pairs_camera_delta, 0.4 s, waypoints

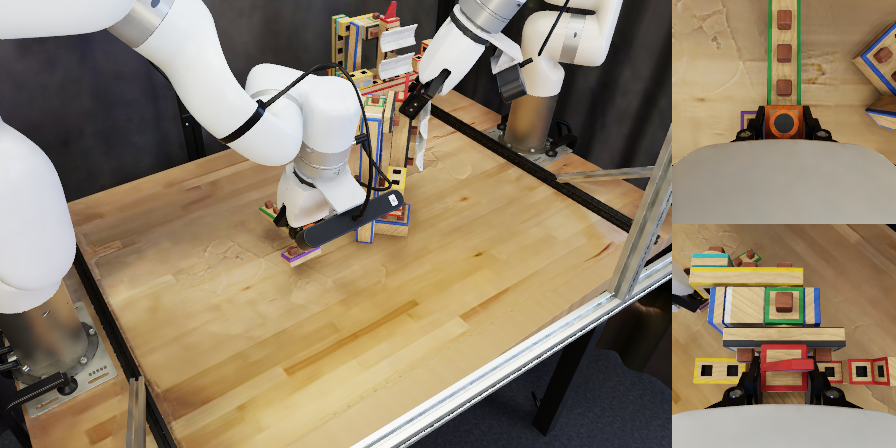R 126 -204 941, -51 62 61, 16 -62 77, 31. L -52 10 945, -17 59 79, 81 -37 45, 31. Camera 700, 0 -77 -64

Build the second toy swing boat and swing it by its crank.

R: position x=+0 y=+0 z=+0 rotation rx=+0.1 ry=+0.0 rz=-0.1 grip=-31 | L: position x=+2 y=+23 z=+23 rotation rx=-0.5 ry=+0.5 rz=+0.1 grip=-31
